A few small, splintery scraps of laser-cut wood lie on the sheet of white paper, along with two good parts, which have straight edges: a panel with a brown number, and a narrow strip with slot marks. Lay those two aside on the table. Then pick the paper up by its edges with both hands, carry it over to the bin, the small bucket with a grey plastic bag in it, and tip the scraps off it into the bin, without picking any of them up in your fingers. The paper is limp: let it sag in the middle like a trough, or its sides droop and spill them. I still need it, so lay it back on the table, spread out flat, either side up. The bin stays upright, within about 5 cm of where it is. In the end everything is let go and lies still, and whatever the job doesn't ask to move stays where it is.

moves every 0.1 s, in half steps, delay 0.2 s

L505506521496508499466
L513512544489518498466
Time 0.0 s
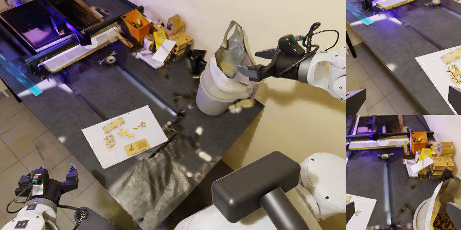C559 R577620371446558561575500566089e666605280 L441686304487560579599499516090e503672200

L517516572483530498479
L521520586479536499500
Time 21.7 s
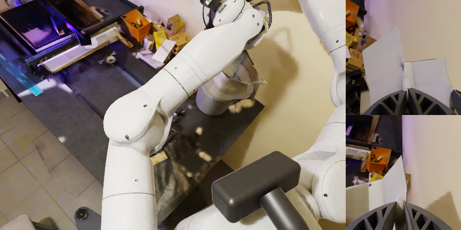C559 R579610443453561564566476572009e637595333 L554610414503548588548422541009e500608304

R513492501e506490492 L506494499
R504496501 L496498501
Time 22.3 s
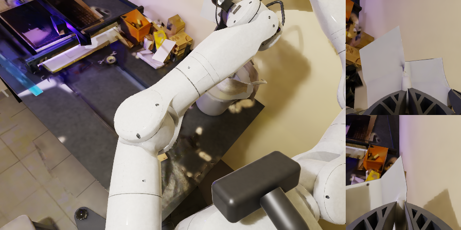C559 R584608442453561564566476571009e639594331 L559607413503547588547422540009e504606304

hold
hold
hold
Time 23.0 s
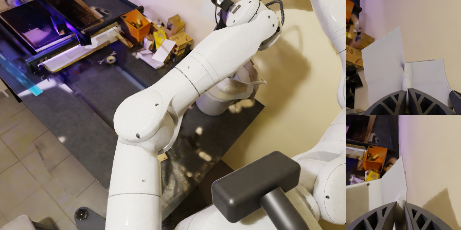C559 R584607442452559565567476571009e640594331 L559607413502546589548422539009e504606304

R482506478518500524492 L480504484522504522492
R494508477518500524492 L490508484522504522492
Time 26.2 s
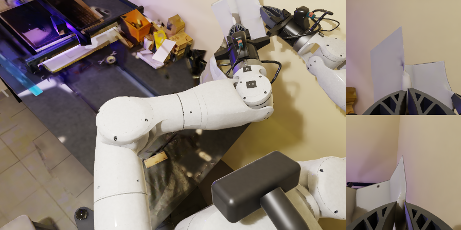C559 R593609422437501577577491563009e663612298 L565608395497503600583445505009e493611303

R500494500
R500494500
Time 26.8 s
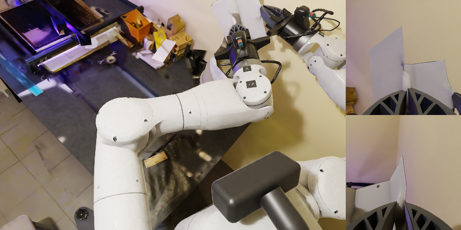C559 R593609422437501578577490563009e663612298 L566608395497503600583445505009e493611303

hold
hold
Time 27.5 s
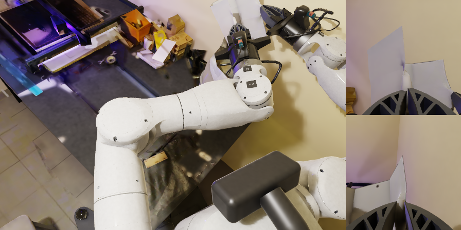C559 R593608422437499577577490563009e663613298 L566608394497502600584446503009e493611303

R536518487514506517492 L510506481529506534492
R539518484516506517492 L512506481531506536492
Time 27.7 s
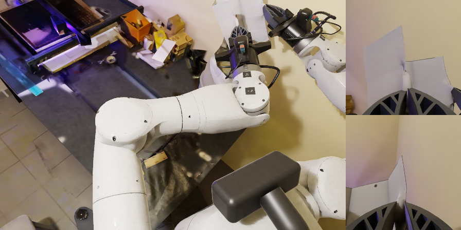C559 R596607421438489578579491561009e663613296 L568608392501492600589455496009e492611303

R541514484516508517492 L512504481529508534492e487508497
R543508481517508519492 L515496476529508534492e487512497
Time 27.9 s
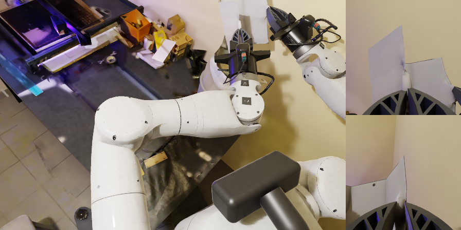C559 R599607419440482578580492560009e664614294 L569608390504484599593464491009e491610303

R542504478519506518492 L514498474528506532492
R550500461524504523492 L531494458532502531492
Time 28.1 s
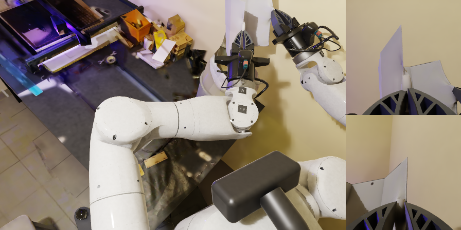C559 R603607418444473578582493557009e664614292 L571607388509473596596478484009e490610303

R559494445529502528492 L544486444534500531492
R550496451524502523492 L551486447529502526492e516534500
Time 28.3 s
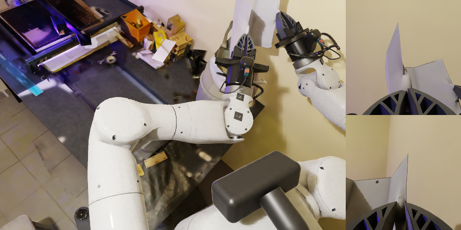C559 R607606414447462576583494555009e665615290 L573607385514464592598491481009e490610303

R538496462521500518492 L538486460524500521492e503550497
R512502489505500505492 L503506495502498501492
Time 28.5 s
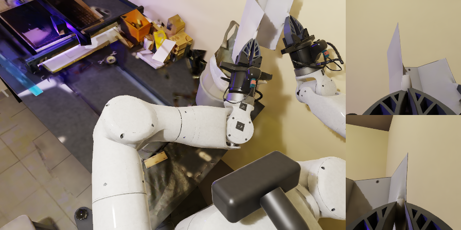C559 R613605408453446570584497554009e665617288 L580603377521452585598508480009e492612303

R495516514490502494492 L486512518489498490492
R473514531480500484492e500508498 L468514538477498481492e481548490
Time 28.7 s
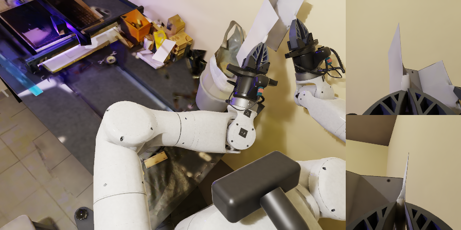C559 R615604406454442568584497554009e665617288 L581604375522451584598510481009e492615303

R461518544472500476492e499504504 L455518554469500474492e476560485
R458506549474500475492 L441522563465498467492
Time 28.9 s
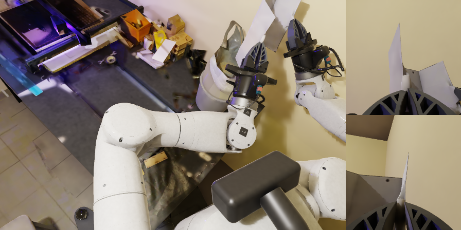C559 R613606408452448571584497554009e665617288 L580604377520454587598505480009e492618302

R451506551474500475492 L443518563465498467492
R449504551471500474492 L447508562466498469492
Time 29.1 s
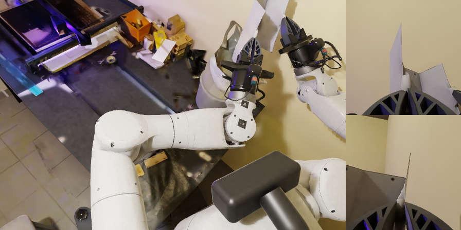C559 R609608413448461576584496555009e665618289 L576606383516463591598493480009e489623301

R451498551471498474492 L447502562466496471492e492524492
R457490545474498477492 L451498555469496473492e499522494
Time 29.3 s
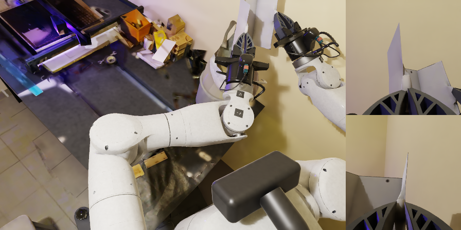C559 R604609419445475580583494555009e664616292 L571608389513473596596480482009e488625300

R463490542476500479492 L454500550471496472492
R469488532481500482492 L464498539478498478492
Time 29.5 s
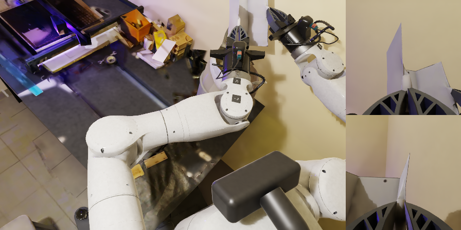C559 R599610424443489582582492556009e663614297 L567608395510484598594469486009e487627300

R477490526487500487492 L474498531484498483492
R491494514494500493492 L487502515490500492492
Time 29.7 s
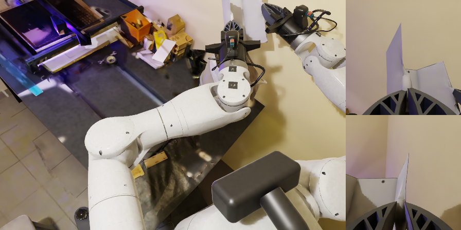C559 R595609428443501582582491557009e662613301 L563608399508493599591459490009e487627299

R497498505 L495500505
L497502503
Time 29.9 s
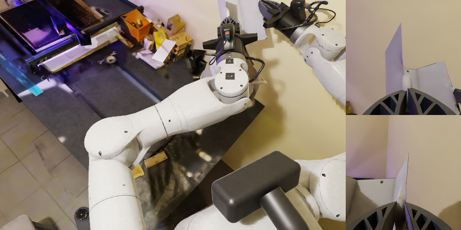C559 R593609430443506582581490558009e661612304 L561607401507497600589454492009e487627299

L497502503
hold
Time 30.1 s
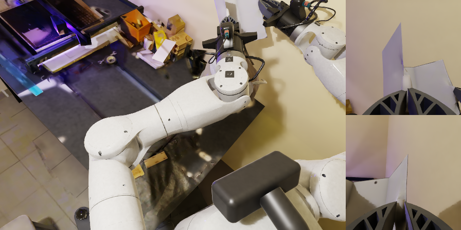C559 R593608430443506582581490558009e660611305 L561607402507498600588454492009e488627299

hold
hold
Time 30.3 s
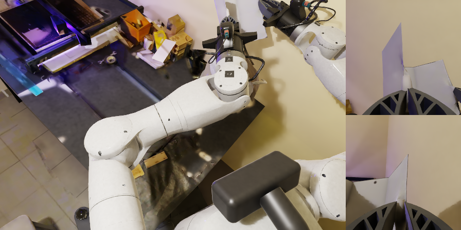C559 R593608430443506582581490558009e660611305 L560607402508498600588454492009e487627299

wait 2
R477504491496500499492 L473504492496498499492
R452506481492502500492 L447506484492496500492
R418516466489500498492 L418516474487494499492
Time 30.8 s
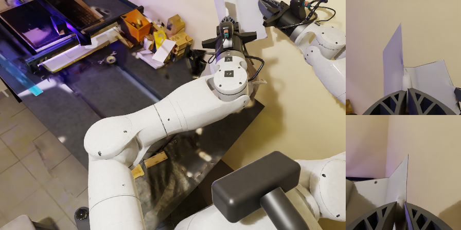C559 R593609430443507582581490557009e660611305 L559608402507499600588454493009e486627299

R401524458487498497492 L402528468483492498492
R390548454485496495492 L389550465479490499492e434544456
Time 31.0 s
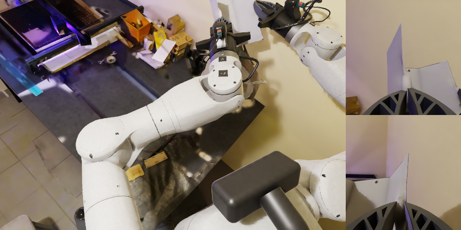C559 R587610428444510583582492556009e660611305 L553609400506503600588453496009e482628298

R390566454482498494492 L387564465477490499492e440552448
R397588455480500493492 L394588468473490498492
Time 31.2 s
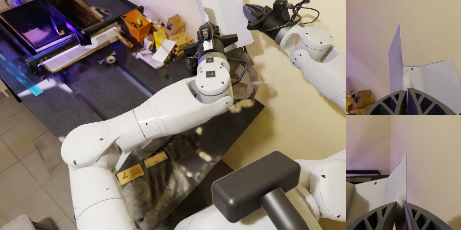C559 R577613424445515582582494557009e659611307 L543613397503509600588453502009e475630294

R403594455480498493492 L400596468471490501492
R414608459480498493492 L412604470472490503492
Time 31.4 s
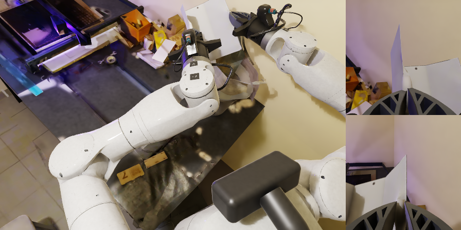C559 R567620420446521581582496556009e657609311 L532620393499518598588454509009e469635289

R423612461480500493492 L421610472472490503492e474544451
R433618461480502493492 L429616468470492503492e483546453
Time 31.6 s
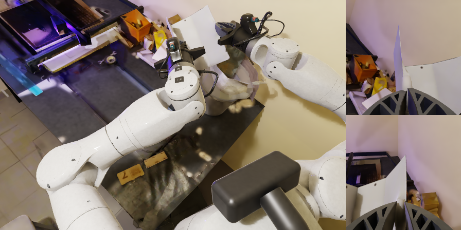C559 R558630416446528580582498556009e655608316 L522630390496528596588455517009e464638285

R440618463482502492492 L430620465469492501492
R443620460481500490492 L430616463467492502492
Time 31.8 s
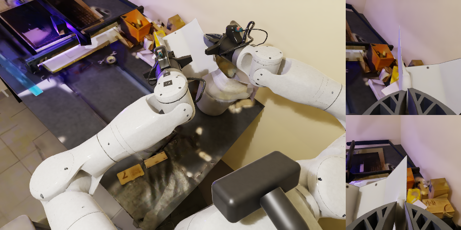C559 R550644412448536578583500555009e650608322 L513644387492540591588460526009e461643279

R445618460481502488492 L429614460468492504492
R442612456481502488492 L426608456468492504492
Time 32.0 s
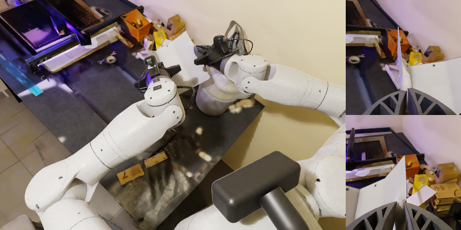C559 R544656408450543575584501555009e645608327 L506656383490551586587464532009e458645274

R437608451481502488492e434528551 L422610451466494504492e481520453
R439604451481502488492e431534545 L418604450468496506492e480518451
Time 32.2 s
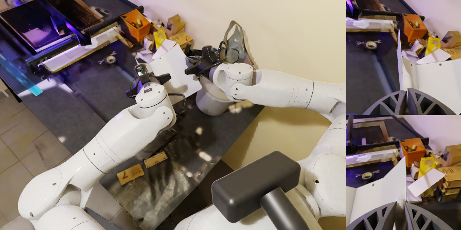C559 R540664405453548574584501554009e641609331 L501664380487557581587467537009e456646271

R439598451481502490492 L417604446470496505492
R449594457486502491492 L415600444472496505492
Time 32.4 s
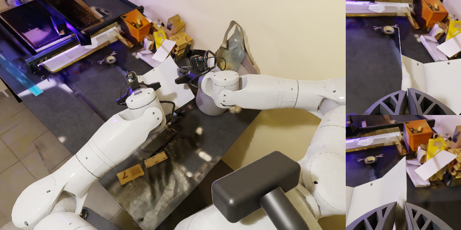C559 R534676400456555571585501553009e634611336 L493675375485566573587473541009e454648267

R456594461488502493492 L414596442474496504492
R465600465488502493492 L414598440477498506492
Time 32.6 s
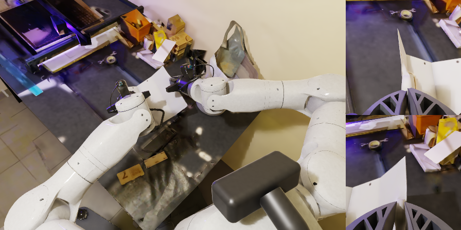C559 R529685396458561568586501552009e627615340 L485685370484573566587479544009e451649262

R470602468490502492492 L416602442477498506492
R475608471492502492492 L423610444479498505492
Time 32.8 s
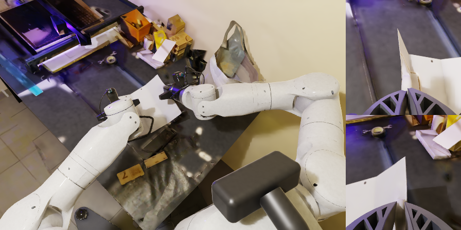C559 R523697391461565565586501551009e619619343 L475697363482579558587485547009e448648256

R477612471492500494492 L430612447481498507492e501520463
R484608477493500496492 L441610452483498506492e509526469
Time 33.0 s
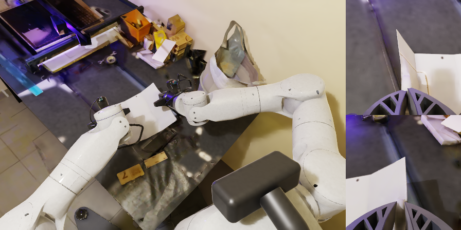C559 R521705389463568564587501550009e615622344 L469705359481582554587489548009e447649253

R492600485 L455604457486496503492
R501580494 L466582469493498504492
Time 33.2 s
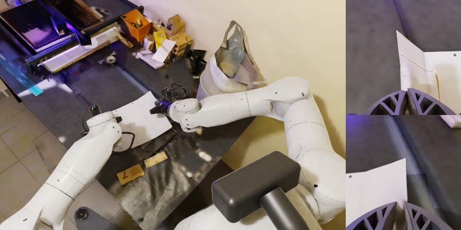C559 R519716387464570562587500550009e609627344 L462716354478585549587494549009e447650249

R505566495 L476566475495500503492
R504542499 L486544483
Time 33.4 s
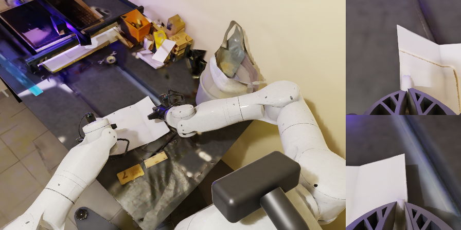C559 R519725386464571561587500550009e606632343 L457725351477586545587497550009e448652248

R504526501 L491528488
R503510503 L499514494
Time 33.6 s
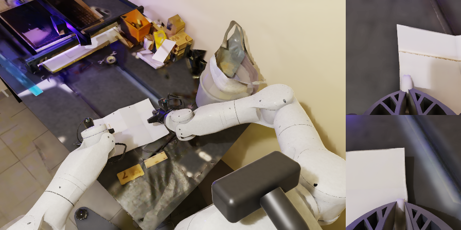C559 R519731385464571561586500550009e604635343 L455730349476586544587499550009e448653247

R502504501 L501508496
L501504498
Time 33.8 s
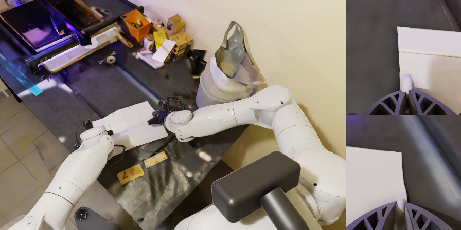C559 R519733385464571561586500550009e603636342 L454732348476586544587499550009e448653246

L501504498
L501504498
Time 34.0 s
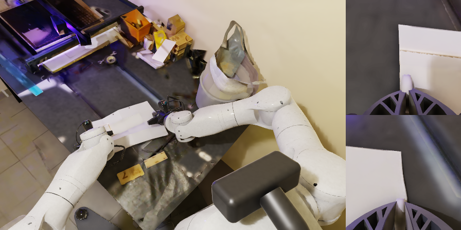C559 R519733385464571561586500550009e603636342 L454733348476586544587499550009e448653246

hold
hold
